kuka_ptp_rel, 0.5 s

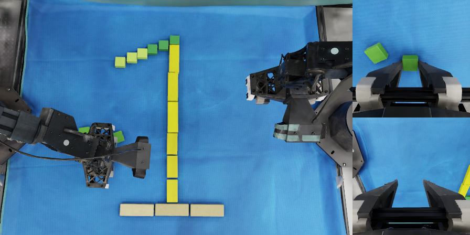R joints -8 -17 35 0 72 -98, 41 -220 164, 0 -1 -100, 0 100 -1, 47. L joints -15 10 38 0 42 -11, -80 172 14, 0 1 -100, -100 6 0, 26. Camera -158 8 801, 23 -2 -97, 0 -100 2

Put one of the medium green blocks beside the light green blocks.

R: GRIP(47.9)
L: PTP_REL {A1 2.30, A2 -5.29, A3 -0.78, A4 0.02, A5 6.31, A6 1.90}
L: GRIP(13.4)
